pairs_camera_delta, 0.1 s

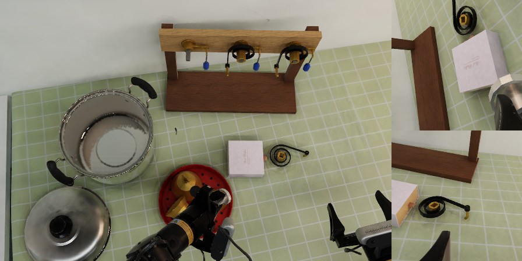R 346 158 829, -20 -75 63, 97 -25 1, 100. L 48 154 841, 56 -31 77, -20 85 49, 20. Camera 987, 0 -34 -94

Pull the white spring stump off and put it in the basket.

R: position x=+0 y=+0 z=+0 rotation rx=+0.0 ry=+0.1 rz=+0.0 | L: position x=-2 y=+15 z=+14 rotation rx=+2.6 ry=-7.5 rz=+10.6 grip=-20
